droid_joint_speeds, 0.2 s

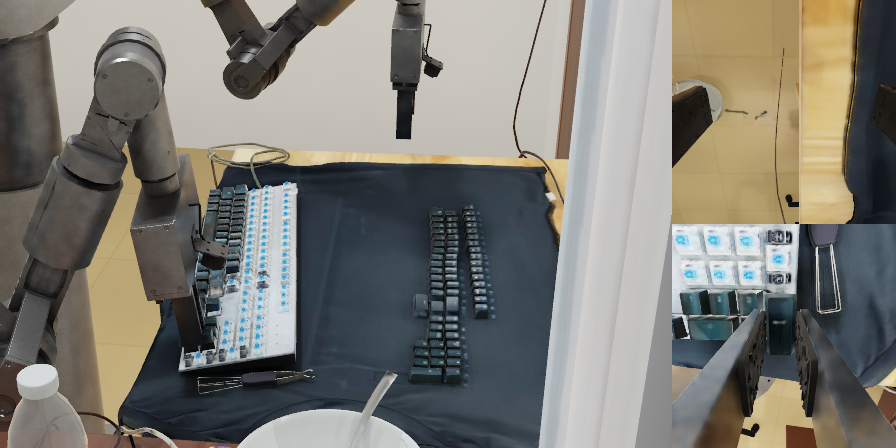R joints 121 -96 -101 -123 1 147 5, 288 -221 55, 12 3 -99, 16 -99 -1, 16. L joints -118 -88 105 -108 -12 134 -21, 476 423 53, -1 0 -100, 2 -100 0, 94. Camera 573 -1208 713, -11 88 -46, 99 13 0

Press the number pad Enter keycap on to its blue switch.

[-0.04, 0.01, 0.00, 0.02, 0.00, -0.06, 0.00, 0.88, 0.00, 0.00, 0.00, 0.00, 0.00, 0.00, 0.00, 0.00]
